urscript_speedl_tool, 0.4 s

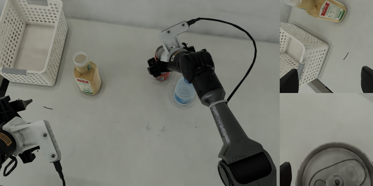R 70 815 419, -26 83 49, 88 0 47, 74. L -243 656 192, 12 76 64, 26 60 -76, 62. Camera 931, 0 93 36, 100 0 0

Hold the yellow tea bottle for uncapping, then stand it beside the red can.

speedl(in_tool([0.001, -0.002, -0.008, 0.00, 0.00, 0.00]), a=5) # right
rq_move(40) # right
speedl(in_tool([0.000, 0.000, 0.000, 0.00, 0.00, 0.00]), a=5) # left
rq_move(76) # left
